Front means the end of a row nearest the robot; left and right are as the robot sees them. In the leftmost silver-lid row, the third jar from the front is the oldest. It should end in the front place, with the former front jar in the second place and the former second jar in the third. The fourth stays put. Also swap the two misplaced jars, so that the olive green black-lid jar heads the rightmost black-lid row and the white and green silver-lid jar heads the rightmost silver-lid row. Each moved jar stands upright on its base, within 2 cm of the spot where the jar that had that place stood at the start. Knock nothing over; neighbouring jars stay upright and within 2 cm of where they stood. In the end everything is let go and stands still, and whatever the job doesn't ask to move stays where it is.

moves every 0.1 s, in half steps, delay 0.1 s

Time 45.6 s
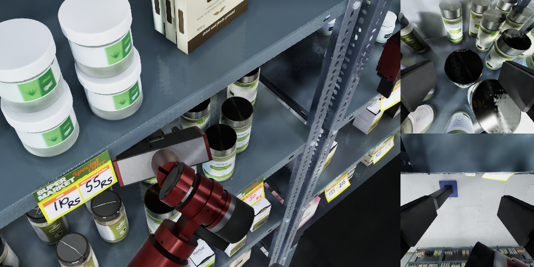C553 R603695423501600501578498562078e642677416 L477687383476568569594498535078e459677290

L488478519501482506500e513468533
L498488509500494503500e507488513
L503496502
hold
hold
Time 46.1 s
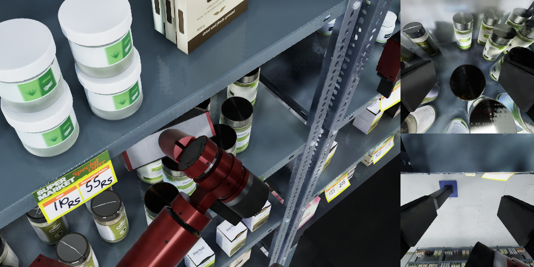C553 R603695423501600501578498562078e642677416 L475683387465567566589501546078e461670297

hold
L500512503502500501500
L499522504
L496526502502498501500e481498495
L495526504e477494497
L495512504
L497512500
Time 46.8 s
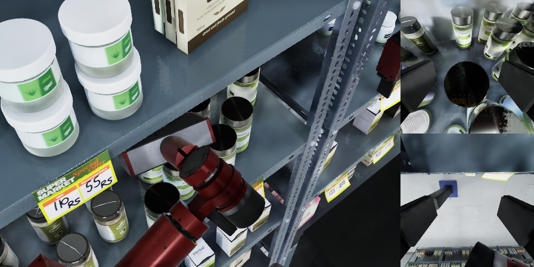C553 R603695423501600501578498562078e642677416 L474688388465566566589501546078e458671296

L498518503503500500500
L498516503
L497516500
L497514500
L497514500e493498499
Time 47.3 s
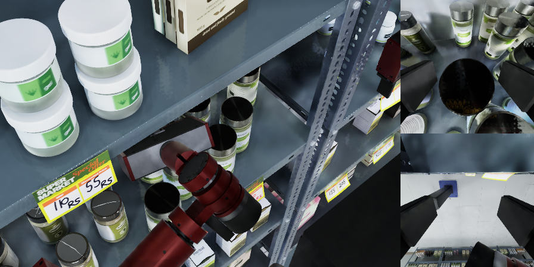C553 R603695423501600501578498562078e642677416 L474692389465565567589501546078e458672295

L499512502
L497508500
L498506499502498501493
L500504500502498501493
L502502501500500500486
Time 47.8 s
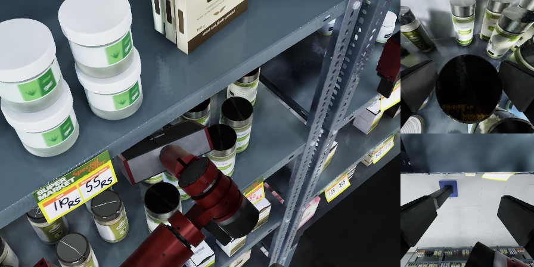C553 R603695423501600501578498562078e642677416 L474694389464564567588501547073e457673294

L500500500500500500486
L500500500500500500486
L500500500500500500493
L500500500500500500493
L499490502500500500493
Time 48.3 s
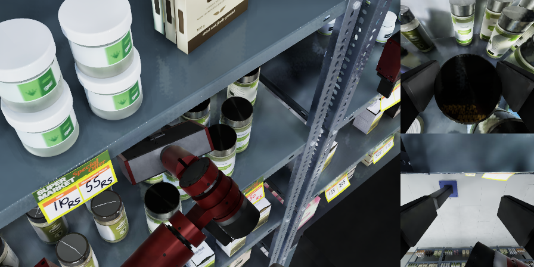C553 R603695423501600501578498562078e642677416 L474694389464564567588501547065e457672294

L498480503
L497478510500512500490
L498482516497524500490
L491490508497512500490
L493496502
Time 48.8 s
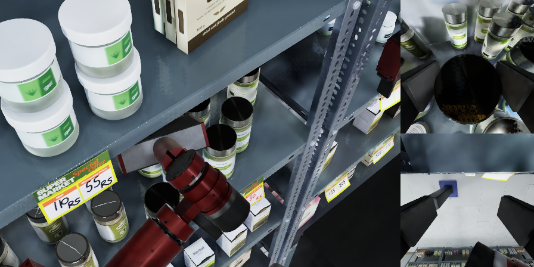C553 R603695423501600501578498562078e642677416 L473691391470565570593502538065e454670295

hold
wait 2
L497500510500502500490
L494502521500504500490
L492502524500506500490
L492502524499506502490e512504501
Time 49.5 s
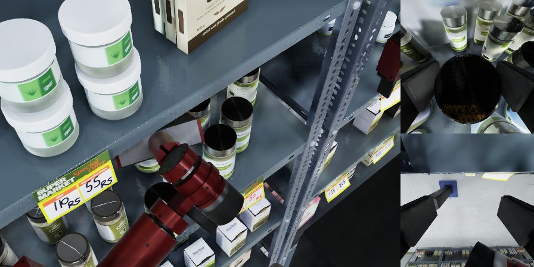C553 R603695423501600501578498562078e642677416 L472691394472566570593501536065e453669295

L487502523499504502490e514508501
L493506522498504499490
L490504523500504500490
L490500523502504501490
L490500523e515502504
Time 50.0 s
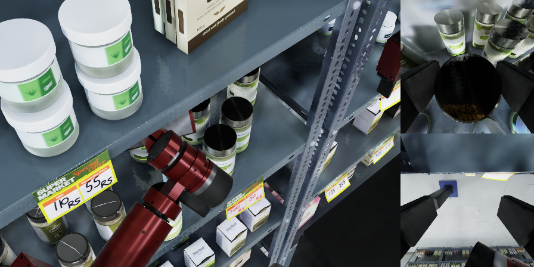C553 R603695423501600501578498562078e642677416 L470691400475566571595502531065e455669296

L490500523e521504506
L494502524
L492500524501500498490
L492500524
L490500523
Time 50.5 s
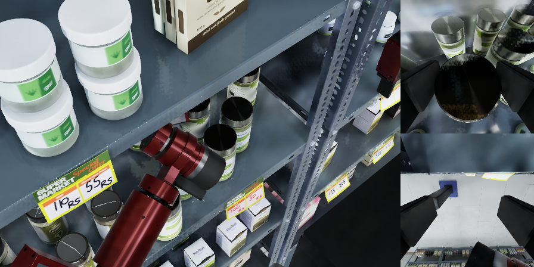C553 R603695423501600501578498562078e642677416 L467691407476565572595501531065e458667298

L490500523e521496509
L490500523502498501490e524498508
L496512515
L495516509
L498514503
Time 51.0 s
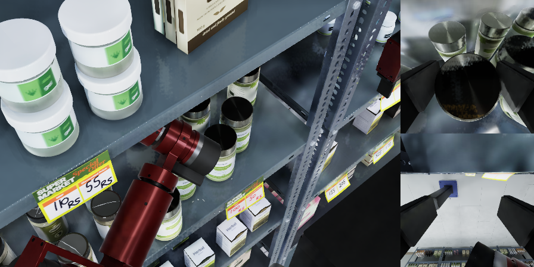C553 R603695423501600501578498562078e642677416 L464693412475564572595501532065e461666300

L500512500
L502508501500500500514
L500504500500500500514
L500502500500500500505
hold
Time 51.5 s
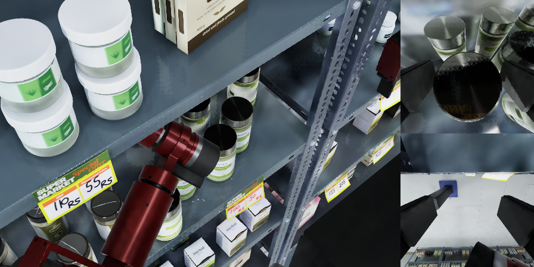C553 R603695423501600501578498562078e642677416 L464694413475564572595501532078e461667300

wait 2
L501490496
L503480492504500501500
L502478494506500502500e499510492
L501482493504500501500
L503480492504500501500
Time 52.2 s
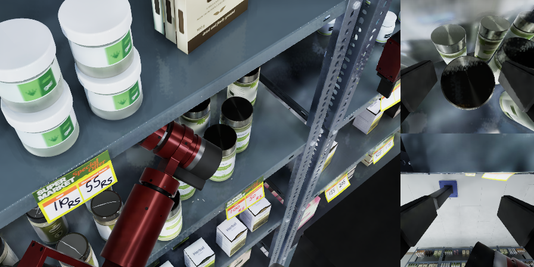C553 R603695423501600501578498562078e642677416 L465691412474562574595501532078e461668299

L502480491504500501500
L502480491506500502500
L499480492506500502500
L501490496
hold
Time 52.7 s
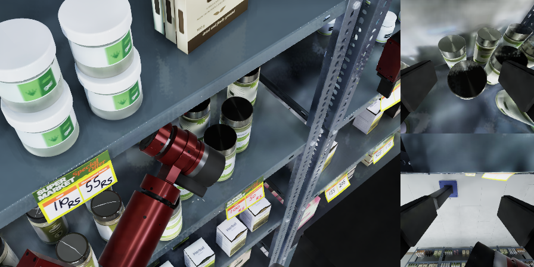C553 R603695423501600501578498562078e642677416 L466685409474558577595501532078e459669298

hold
hold
L505502494e500504497
L522504482498506499500e496512489
L541506466498514499500e492522478
L554506451498520499500e489532469
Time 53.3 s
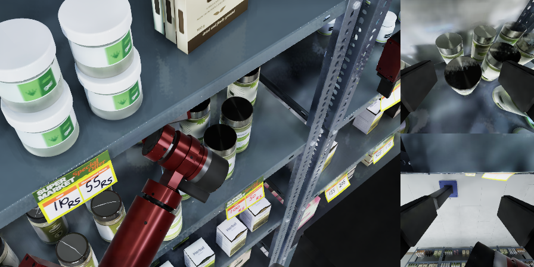C553 R603695423501600501578498562078e642677416 L469686406477558578596501528078e459671296

L562508434498522499500e488538460
L559506427500522500500e488538457
L556502425500522500500e490536457
L547500430500518500500e492532461
L537500443502514501500e495524468
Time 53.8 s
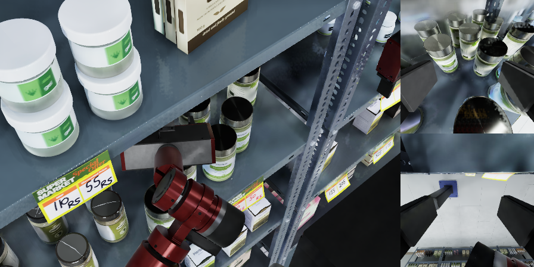C553 R603695423501600501578498562078e642677416 L485686388493559580600501508078e456680286

L521500463502510501500e496516479
L505500486e499506492
hold
hold
hold
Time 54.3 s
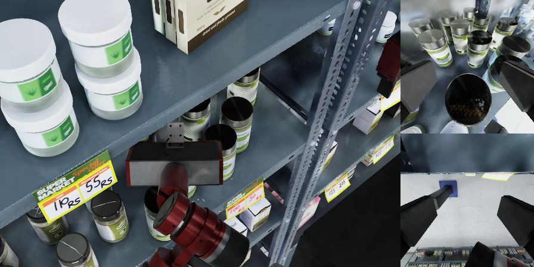C553 R603695423501600501578498562078e642677416 L489686382497558581600501503078e456683282

hold
L500512497
L501522493
L499518494
L501516496
L501518493
L499516494
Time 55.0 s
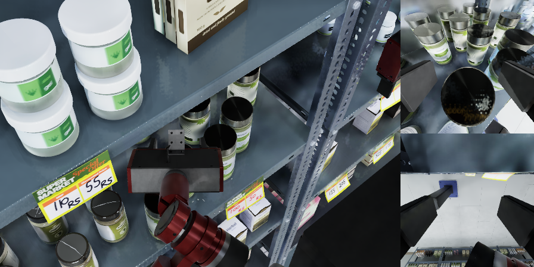C553 R603695423501600501578498562078e642677416 L489690381497558581600501502078e455685279

L499516494e492500494
L499516494e492502494
L498514496
L500508497
L500508497498500499500
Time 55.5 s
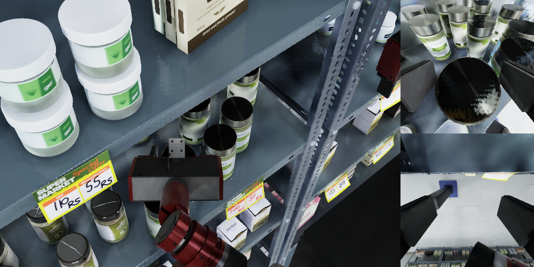C553 R603695423501600501578498562078e642677416 L489694379497558581600501502078e454686277

L500510497
L500506497498500499493
L501502498500500500493
L500500500500500500486
L500500500500500500486
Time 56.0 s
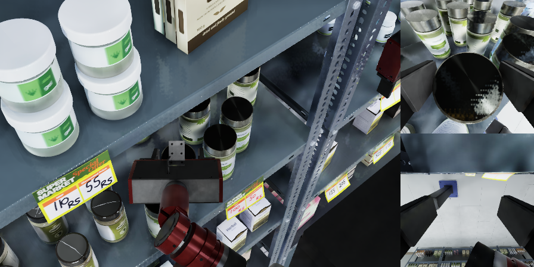C553 R603695423501600501578498562078e642677416 L489695379498559581600501502069e454687276

L499498502500500500486
L500500500500500500493
L500500500500500500493
L500490500500500500493
L499476502
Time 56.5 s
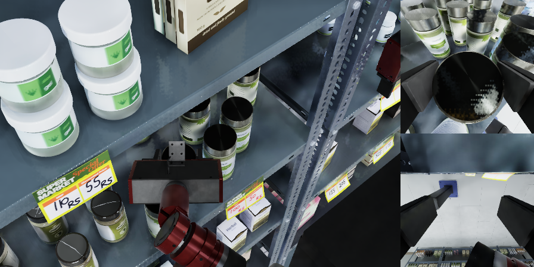C553 R603695423501600501578498562078e642677416 L489695379498559581600501502065e455687277

L492476507500490497490
L484482511498482496490
L494490505500490497490
L502496501
hold
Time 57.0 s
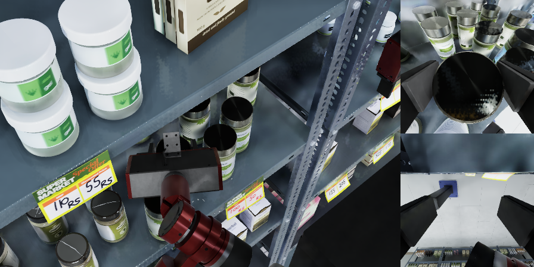C553 R603695423501600501578498562078e642677416 L487691380492560580599499510065e456685280

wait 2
L491500505500496500490
L480500512500494500490
L478500516500494500490
L476500514500492500490
L476500514500492500490e481484511
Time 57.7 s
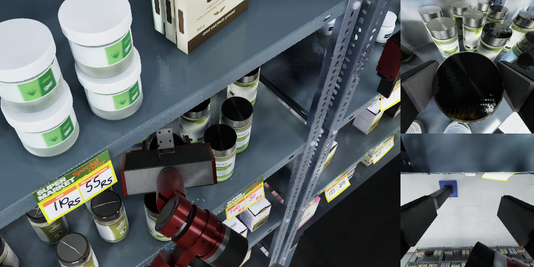C553 R603695423501600501578498562078e642677416 L483691382489560579599499515065e456684281

L478500516500494500490e479482511
L475500516500494503490
L478504516
L479504517
L476504517500498503490
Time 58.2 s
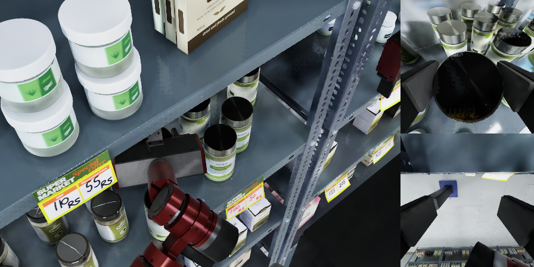C553 R603695423501600501578498562078e642677416 L477692387485560579598499520065e453682283

L481510511
L488516506
L493516502
L497514500
L500508500499498502514
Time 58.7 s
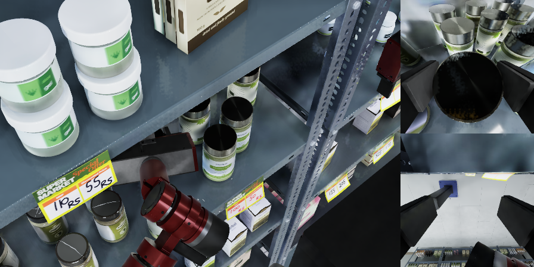C553 R603695423501600501578498562078e642677416 L474695389484559579598500520065e452681282

L500502500499498502513
L502500501500500500505
hold
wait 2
L501490496502500501500
L502480491
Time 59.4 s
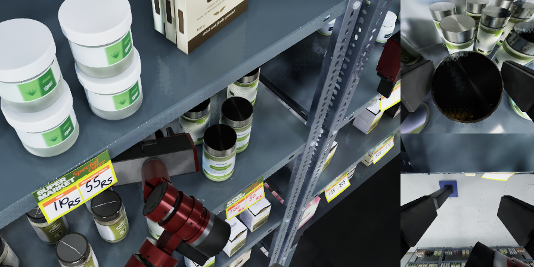C553 R603695423501600501578498562078e642677416 L474695389482559579598501521078e453682283

L502478491503500500500
L502478491
L500480490
L502478491503502500500
L502478491
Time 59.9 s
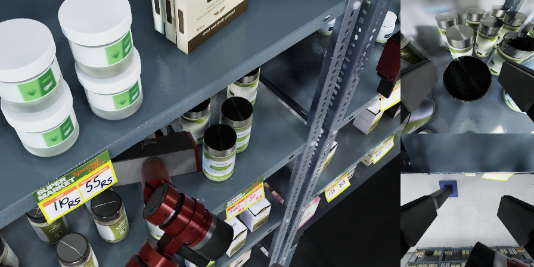C553 R603695423501600501578498562078e642677416 L475689386483558580598500521078e452681283

L501480488503500502500
L502488494e488492503
Le488492503
L497498500
hold
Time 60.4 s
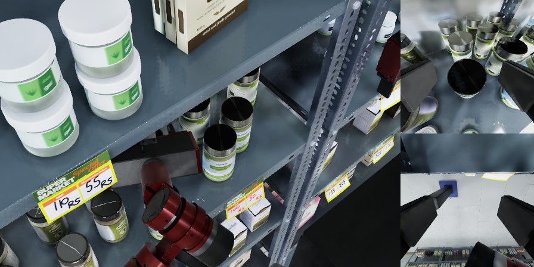C553 R603695423501600501578498562078e642677416 L475686385482556581598501521078e450680282

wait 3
L502500491498502499500e497500498
L513500467495510496500e488506486
L522498439491518495500e478510470
L525498418490524497500e474512462
L525496413493526499500e473512456
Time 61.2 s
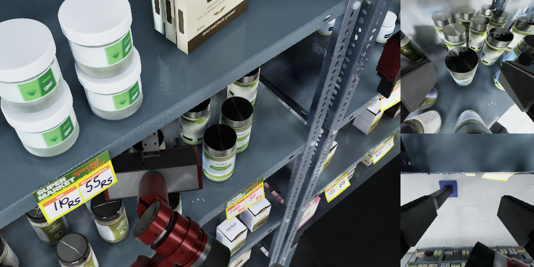C553 R603695423501600501578498562078e642677416 L479686375492561579599500510078e447681279

L520496422493522502500e477510462
L511498450498512503500e486506476
L502498481e494502488
L498502496
hold
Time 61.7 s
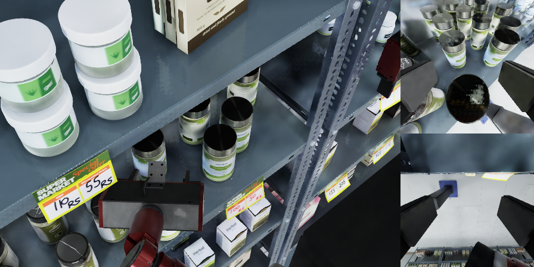C553 R603695423501600501578498562078e642677416 L483685361502563577600501497078e443683271

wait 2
L501510496
L501522493
L500526490
L499526489497500500500e518524476
L498516493e524522483
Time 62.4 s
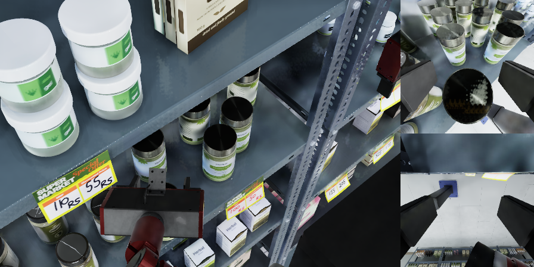C553 R603695423501600501578498562078e642677416 L482689360502563577600501497078e443685268

L502516494
L502518494
L501514493
L499510494
L500510497e515512491
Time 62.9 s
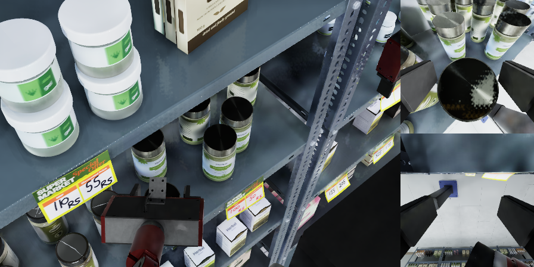C553 R603695423501600501578498562078e642677416 L483693358502564577600501497078e446689264

L500506497498500499493e515510494
L502504497498500499493
L500500500500500500486
L502500501500500500486
L502500501500500500486
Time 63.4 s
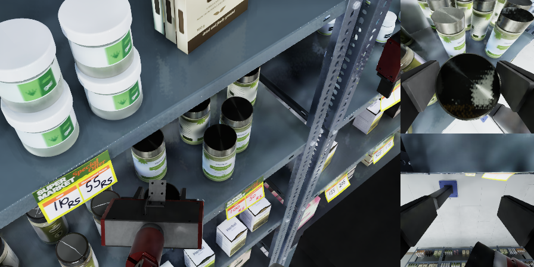C553 R603695423501600501578498562078e642677416 L482694358502564576600501497065e448690263

L500500500500502500493
L500500500500500500493
L499490502500500500493
L502480501
L498478509500498500490
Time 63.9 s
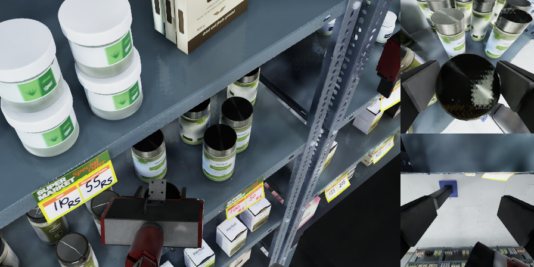C553 R603695423501600501578498562078e642677416 L482693358502565576600500497065e448690264

L498480516498496499490
L498482519498496496490
L497484520498496496490e516496522
L499492512e514500511
L503498502
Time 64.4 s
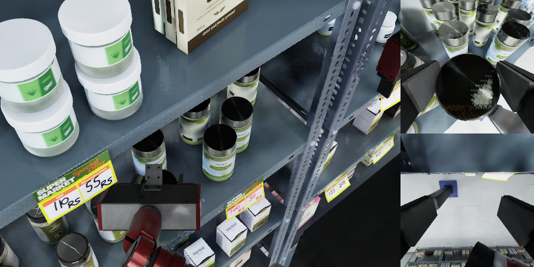C553 R603695423501600501578498562078e642677416 L481689361501566575600499500065e450688270

hold
hold
L500500513498496499490
L502500524498492499490
L505500526500490497490
L505500526497490498490
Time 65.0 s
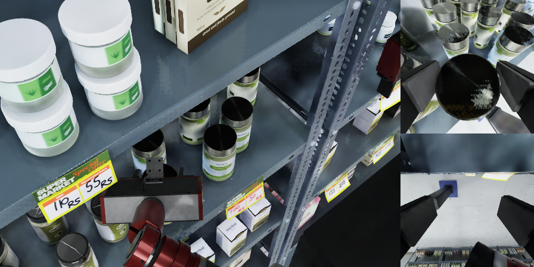C553 R603695423501600501578498562078e642677416 L482689365498567575600498504065e452687274

L505500526498490499490
L506498528500490500490
L513504523500492500490e498482526
L518504522502494501490e493482522
L515504519502496504490
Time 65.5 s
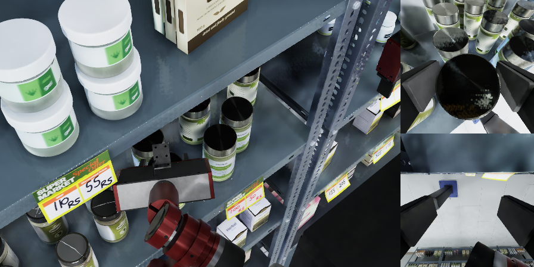C553 R603695423501600501578498562078e642677416 L484690371492567573599497514065e455684280

L520506520502496504490
L521506519502494504490
L521504519504494505490e506486522
L514502511e491484515
L505506506
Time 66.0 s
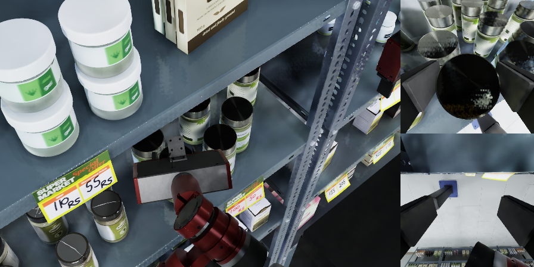C553 R603695423501600501578498562078e642677416 L488691376486565574598500519065e457682285

L505514506502498501490
L505514504
L503514500
L501508498500500500514
L498502499500500500514
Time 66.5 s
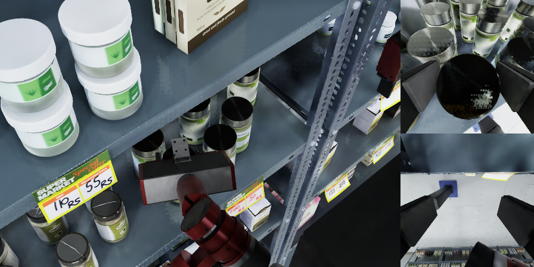C553 R603695423501600501578498562078e642677416 L489694377485564575598501519069e457682285

L500500500500500500505
hold
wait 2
L498492503
L498482506
L499478507e491480518
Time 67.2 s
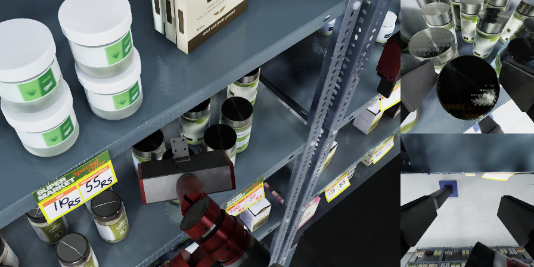C553 R603695423501600501578498562078e642677416 L489693378484565575598501520078e457681286

L499478507e490478520
L497476508
L499478507498500499500
L501478506
L501476506
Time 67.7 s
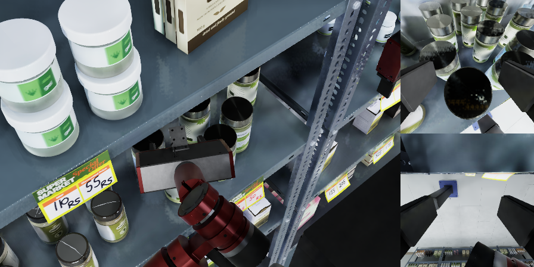C553 R603695423501600501578498562078e642677416 L489688379485565574598501520078e456677289

L501486506
L500496503
hold
hold
L502502494497504500500e498502499
L507506475490512497500e496508489
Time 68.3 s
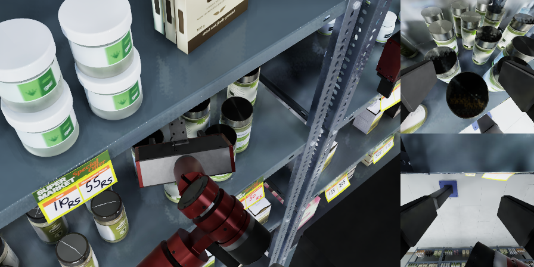C553 R603695423501600501578498562078e642677416 L489685380485566574598501519078e456676290

L510510452483522492500e492516478
L510508435482532491500e487524467
L511502420483540492500e487526462
L510494416491544495500e486526459
L504488417496544499500e488524457
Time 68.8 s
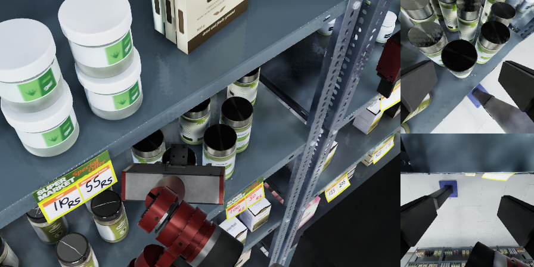C553 R603695423501600501578498562078e642677416 L492686363510576564599497489078e454680284

L498486425499538502500e488520463
L497488442503530502500e491514470
L497494465502518501500e493510479
L497498488e498504493
hold
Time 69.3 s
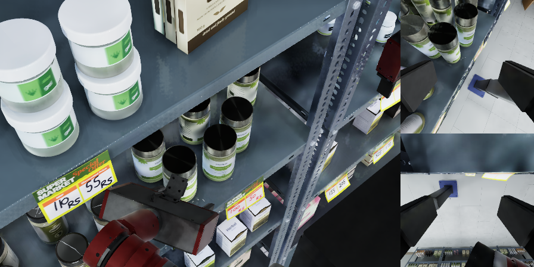C553 R603695423501600501578498562078e642677416 L493684348526577559592498462078e452684276

hold
hold
hold
hold
hold
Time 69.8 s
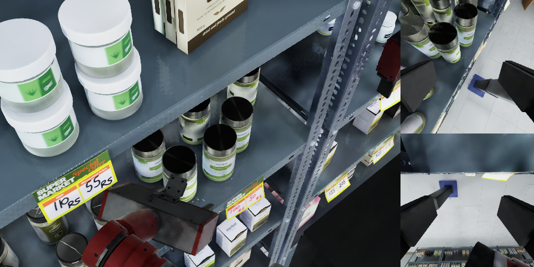C553 R603695423501600501578498562078e642677416 L492684348527577559592498461078e452684276

hold
hold
hold
hold
hold
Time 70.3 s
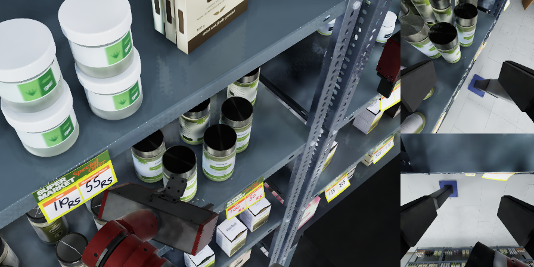C553 R603695423501600501578498562078e642677416 L492684348527577559592498461078e452684276

hold
hold
hold
hold
hold
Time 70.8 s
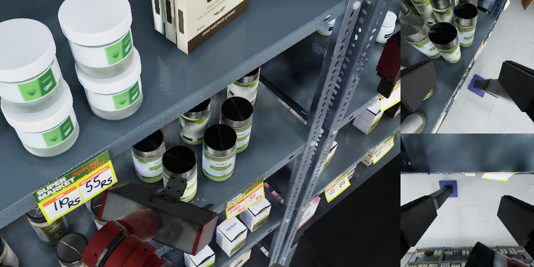C553 R603695423501600501578498562078e642677416 L492684348527577559592498461078e452684276

done
